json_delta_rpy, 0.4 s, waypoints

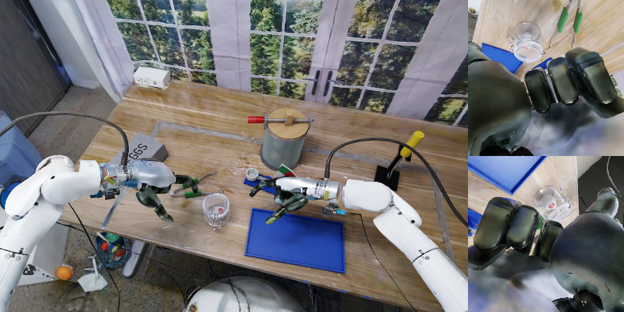R 428 9 132, -57 59 -57, -81 -53 25, 91, tips -46 -117 242, -45 -226 241, -13 -141 144, 13 -141 142, 25 -150 134. L 376 232 184, -14 -31 -94, 92 -38 -1, 87, tips -49 119 239, -49 222 235, -10 148 141, 10 148 135, 28 157 124. Camera 38 19 895, 59 11 -80, 19 -98 0

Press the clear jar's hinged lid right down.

{"right": {"position": {"x": -0.4, "y": -1.2, "z": 6.4}, "rotation": {"roll": 0.6, "pitch": -0.9, "yaw": 0.0}, "grip": 1.00, "thumb": {"thumb_x": 0.0, "thumb_y": -0.1, "thumb_z": 0.0}, "index": {"index_x": 0.4, "index_y": 1.0, "index_z": 0.3}, "ring": {"ring_x": 0.1, "ring_y": 0.1, "ring_z": 0.2}, "little": {"little_x": 0.0, "little_y": -0.1, "little_z": -0.1}}, "left": {"position": {"x": -2.0, "y": -0.4, "z": 0.0}, "rotation": {"roll": -0.5, "pitch": 0.1, "yaw": -0.1}, "grip": 0.95, "thumb": {"thumb_x": 0.1, "thumb_y": 0.2, "thumb_z": 0.0}, "index": {"index_x": 0.1, "index_y": -0.3, "index_z": 0.1}}}
